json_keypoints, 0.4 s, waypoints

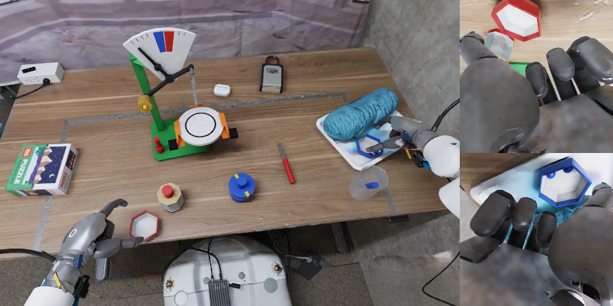R 497 -522 70, 14 16 -98, -78 62 -1, 82, tips -56 -118 237, -54 -217 237, -14 -136 142, 7 -136 145, 23 -142 130. L 321 227 90, 24 -51 -82, 90 43 0, 92, tips -48 114 231, -50 222 232, -12 139 144, 10 141 147, 28 145 133. Camera 98 -4 788, 50 -7 -86, -13 -99 0
{"right": {"points": [480.7, -541.0, 187.5, 537.0, -553.4, 70.5, 457.1, -489.7, 69.9], "thumb": [-56.4, -118.4, 237.0], "index": [-54.3, -216.7, 236.9], "middle": [-14.3, -136.1, 142.1], "ring": [7.4, -135.8, 145.2], "little": [23.1, -141.5, 129.8]}, "left": {"points": [292.4, 288.7, 188.5, 372.0, 251.3, 89.5, 270.9, 203.2, 89.7], "thumb": [-48.3, 113.5, 231.4], "index": [-50.0, 222.5, 232.0], "middle": [-12.2, 138.8, 144.4], "ring": [10.1, 140.6, 147.0], "little": [28.4, 144.6, 133.1]}}

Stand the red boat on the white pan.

{"right": {"points": [480.7, -541.0, 187.5, 537.5, -553.9, 70.5, 456.5, -489.3, 70.0], "thumb": [-56.3, -118.8, 237.1], "index": [-54.1, -216.3, 237.0], "middle": [-14.3, -136.2, 141.9], "little": [23.1, -141.6, 129.7]}, "left": {"points": [291.7, 293.7, 173.3, 372.5, 256.8, 74.4, 269.2, 207.8, 74.4], "thumb": [-48.2, 114.3, 231.6], "index": [-49.8, 222.1, 232.1], "ring": [10.1, 140.6, 146.9]}}
